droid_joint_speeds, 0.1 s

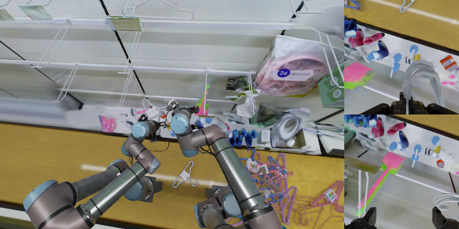R joints 117 -97 111 -136 -108 4, 471 16 1011, 60 -5 -80, -24 94 -24, 88. L joints 54 -115 139 -138 -81 -51, 407 191 871, 42 -12 -90, -24 94 -24, 5. Camera 81 -13 1883, 37 12 -92, 12 -99 -8

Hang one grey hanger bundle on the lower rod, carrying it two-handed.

[-0.01, 0.00, -0.01, 0.00, 0.00, -0.01, 0.00, 0.00, 0.00, 0.00, 0.00, 0.00, 0.00, 1.00]
